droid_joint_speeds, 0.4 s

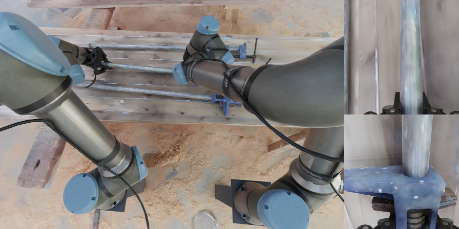R joints -56 -121 -100 -38 102 129, 588 10 31, 1 25 -97, -100 5 0, 41. L joints -54 -116 -115 -29 62 130, 616 424 33, 39 -31 -87, -91 5 -42, 26. Camera 67 -1 758, 36 7 -93, 8 -100 -4

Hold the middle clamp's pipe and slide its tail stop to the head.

[-0.08, 0.05, -0.08, 0.01, 0.01, -0.08, 0.99, 0.00, 0.00, 0.00, 0.01, 0.01, 0.00, 1.00]
